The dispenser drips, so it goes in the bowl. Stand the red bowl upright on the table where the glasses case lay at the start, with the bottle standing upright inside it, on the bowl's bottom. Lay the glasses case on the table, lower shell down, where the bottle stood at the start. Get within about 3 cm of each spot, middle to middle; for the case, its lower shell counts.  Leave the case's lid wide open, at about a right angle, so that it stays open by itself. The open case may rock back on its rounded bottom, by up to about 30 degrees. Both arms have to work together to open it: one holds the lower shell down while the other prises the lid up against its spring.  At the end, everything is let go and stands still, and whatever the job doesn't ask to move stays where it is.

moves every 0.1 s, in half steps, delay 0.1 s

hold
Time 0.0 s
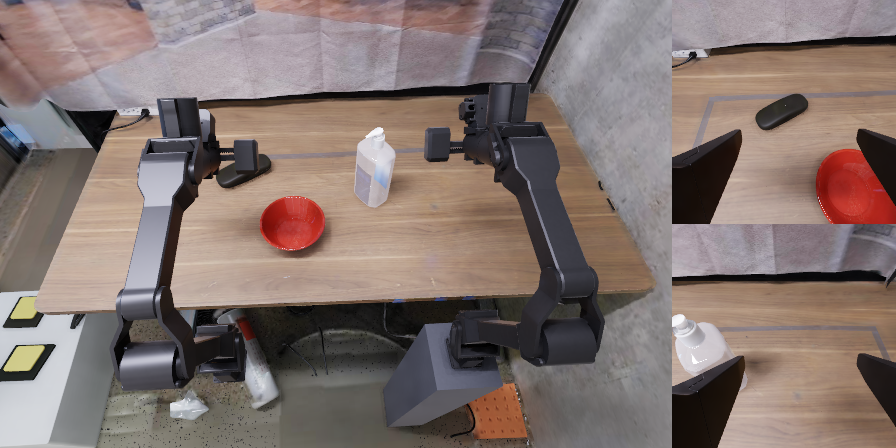C557 R568635395498557582600496505085 L445644388497565576600500504087

L500502504498496496500
L501504510497492490500
L499506518495488486500
L499508522495486482500
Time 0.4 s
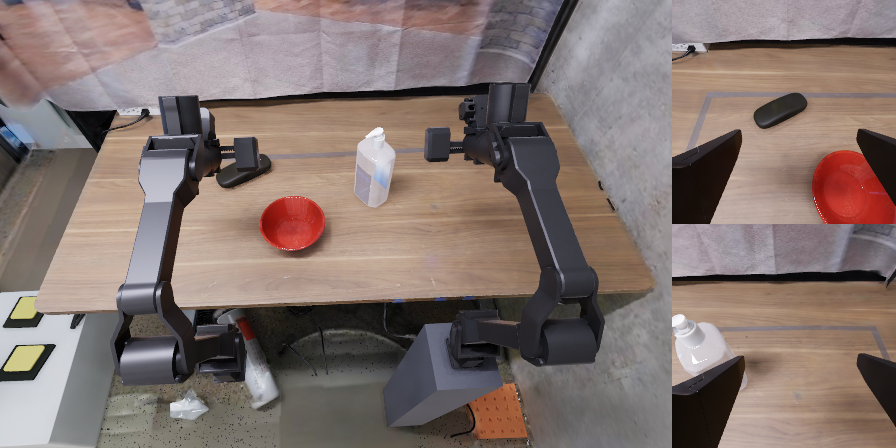C557 R568635395498557582600496505085 L445644389497567574600496507087

L496512526493482478500
L496516530492478473500
L496518534492474469500
L496522536492470467500
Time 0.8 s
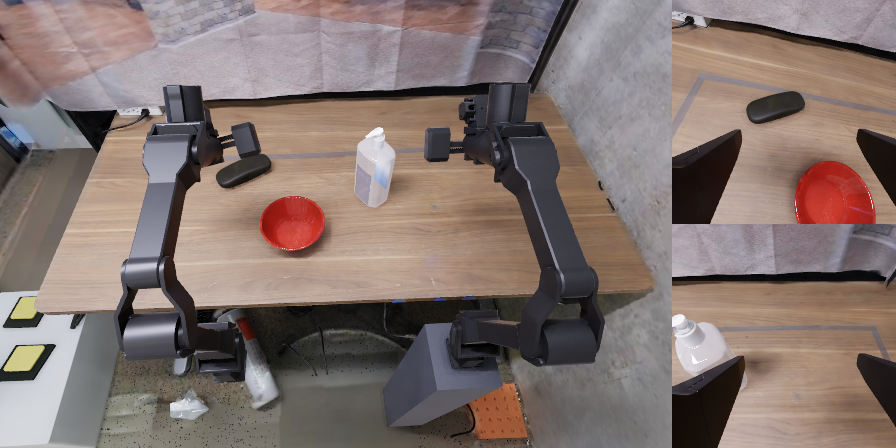C557 R568635395498557582600496505085 L445647394498571570596481521087

L496524540490468467500
L493528544488466465500
L493532544488462463500
L493538546486460463500
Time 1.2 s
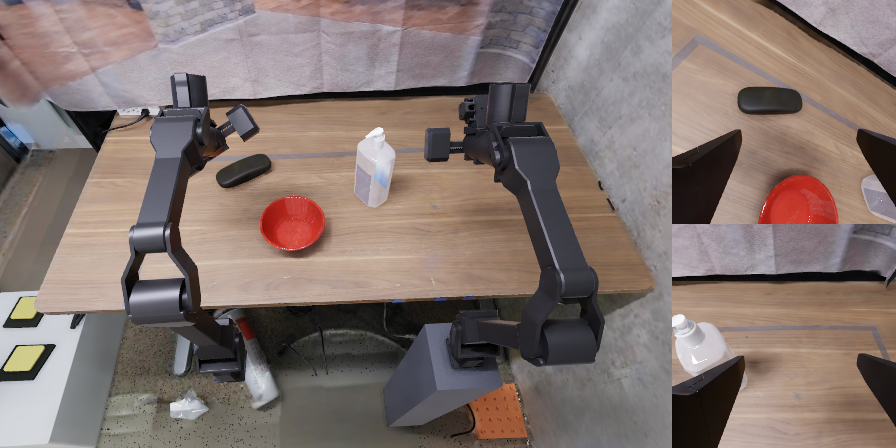C557 R568635395498557582600496505085 L445652403500577564581463545087

L493542546486458463500
L493544544486456463500
L493548544486454465500
L491550544486454465500
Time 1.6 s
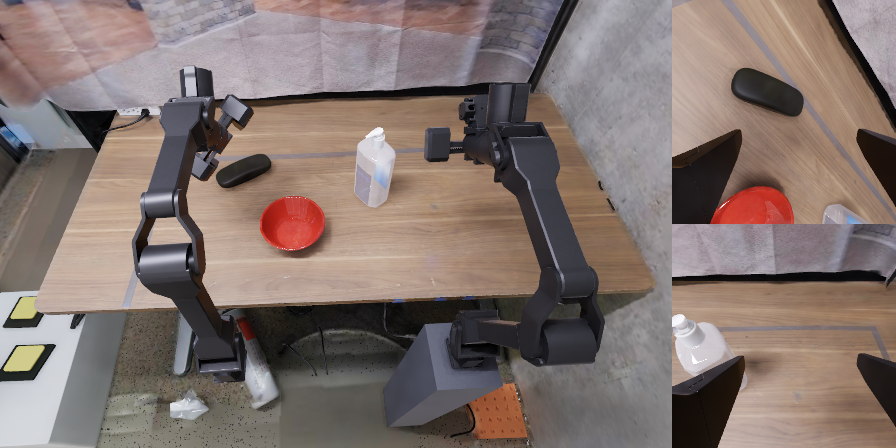C557 R568635395498557582600496505085 L445661412501583556553452570087

L492552542486454467500
L492556540486454469500
L494558536486454471500
L494558534488454473500
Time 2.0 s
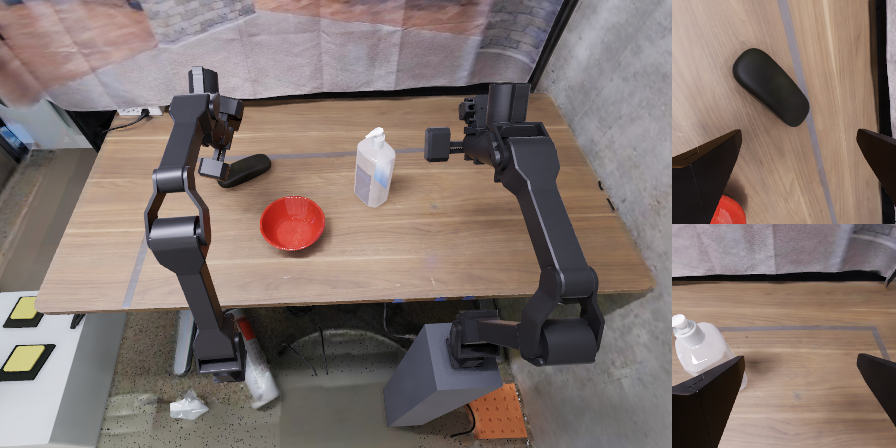C557 R568635395498557582600496505085 L443671421503588548516452587087

L492554530488454473500
L492554526487456475500
L493552524487460479500
L493550522489464483500
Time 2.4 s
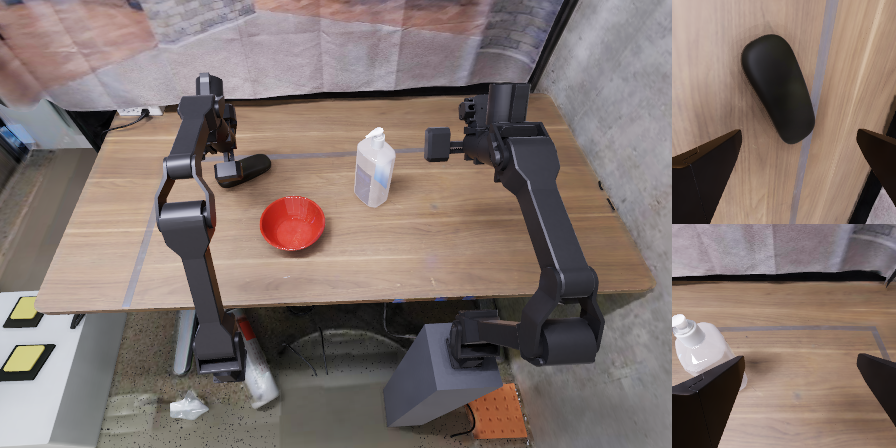C557 R568635395498557582600496505085 L442683427504591540480461590087

L495546518491466485500
L497538514493470486500
L495532512493474488500
L495526510494480492500
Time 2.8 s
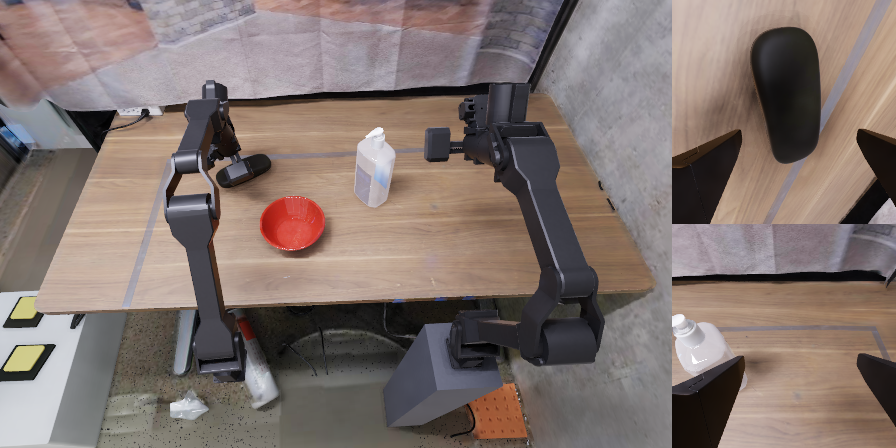C557 R568635395498557582600496505085 L440692431504594535457470585087

L498518506496486494500
L498512504498492498500
L500504502
hold
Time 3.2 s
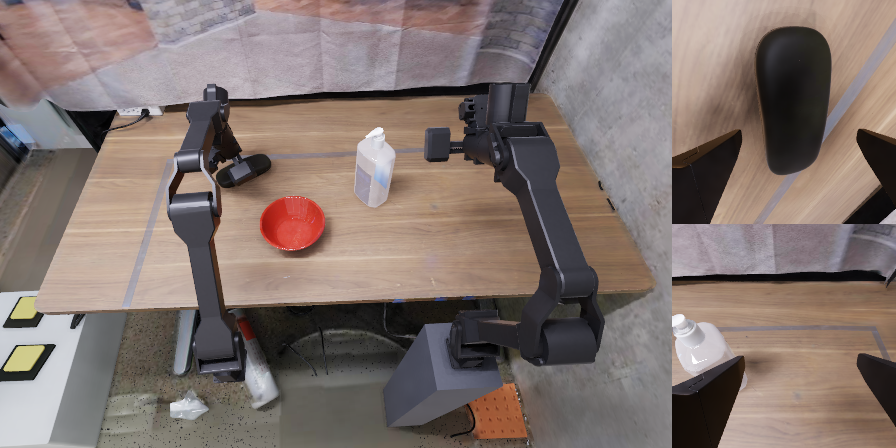C557 R568635395498557582600496505085 L440695432505594533449474582087

hold
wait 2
L502508506
L505516510
L505522510
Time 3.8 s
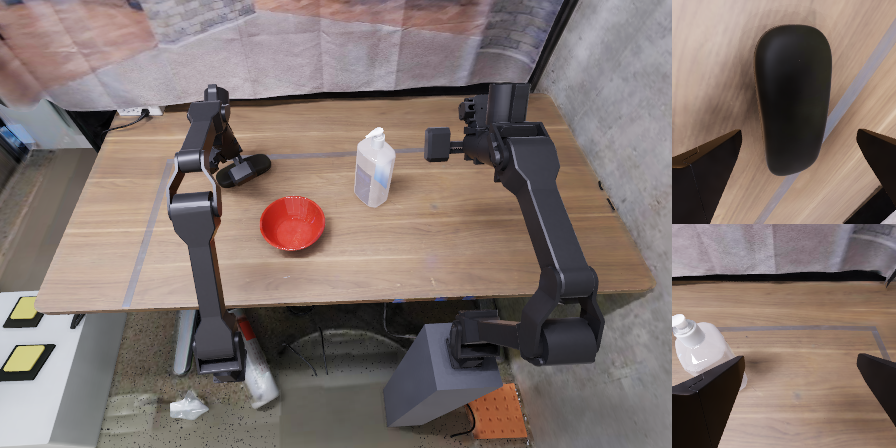C557 R568635395498557582600496505085 L440696432505594533449474582087

L504526508
L501524510
L502526508
L500518506
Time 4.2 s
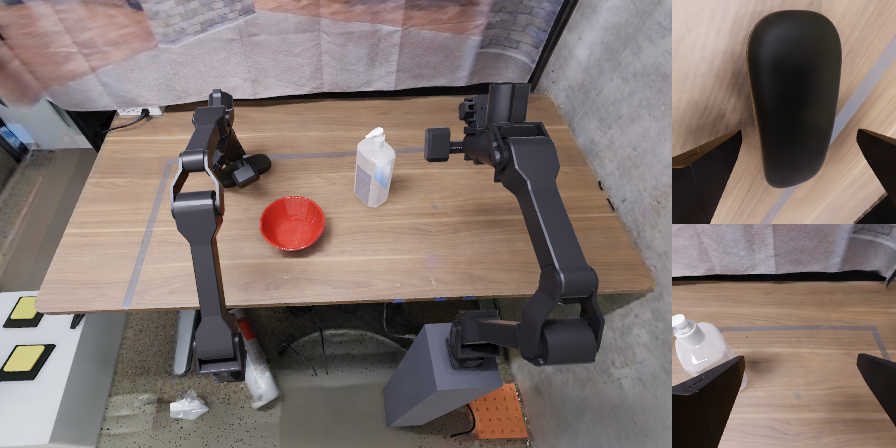C557 R568635395498557582600496505085 L441701434505594533449474582087

L502514504
L500514504
L502518504500502498500
L502512502
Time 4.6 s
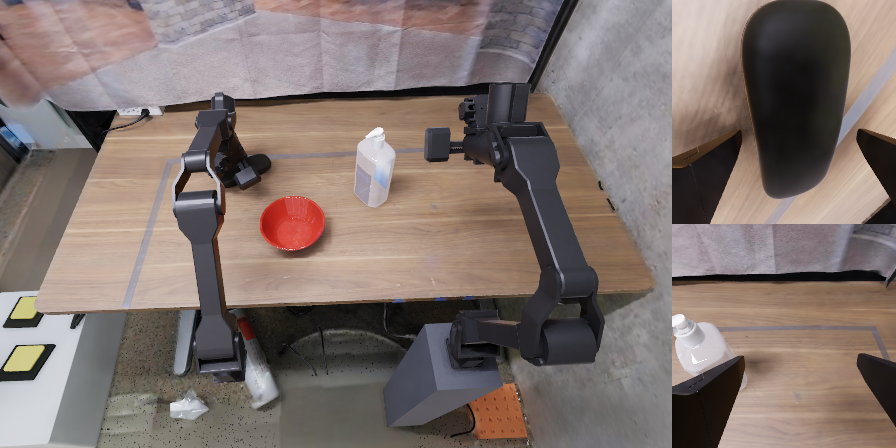C557 R568635395498557582600496505085 L441704435505594533449474582087

L500512502
L500512502
L500508502498500500466
L502504500498500500466
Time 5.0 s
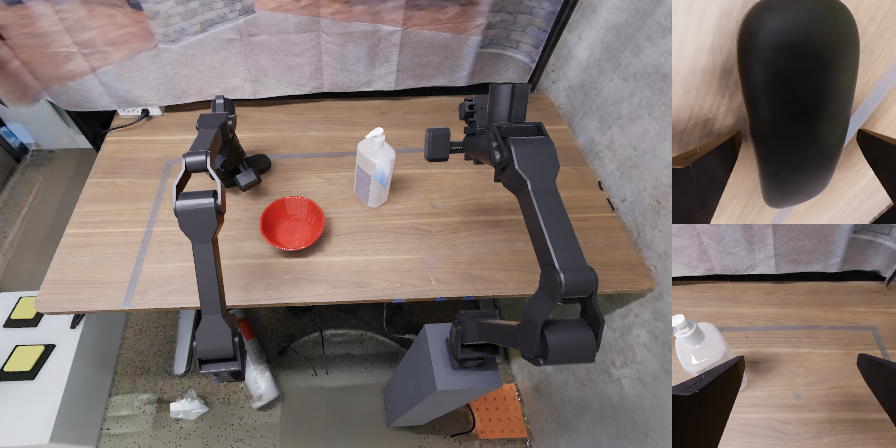C557 R568635395498557582600496505085 L441706436505594533449474582080

L500500500500500500481
L500500500500500500489
L498500500500500500489
L500500502502500500489
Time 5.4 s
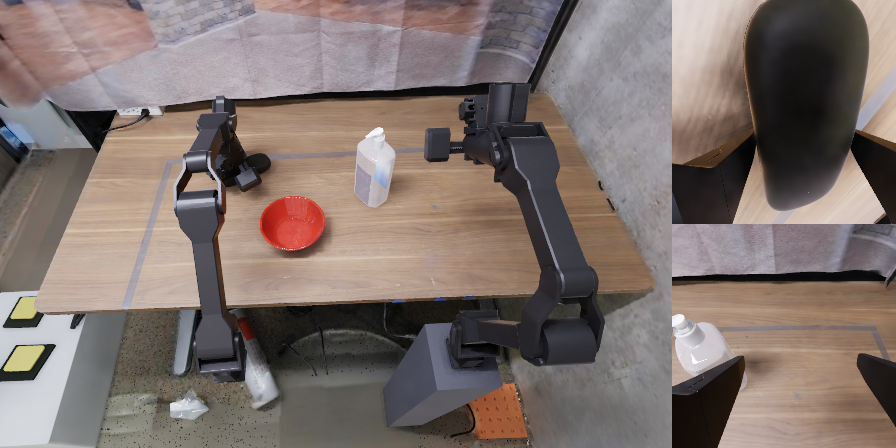C557 R568635395498557582600496505085 L441706436505594532449475582065

L500490500
L500476500
L500468500
L500468498500498500490
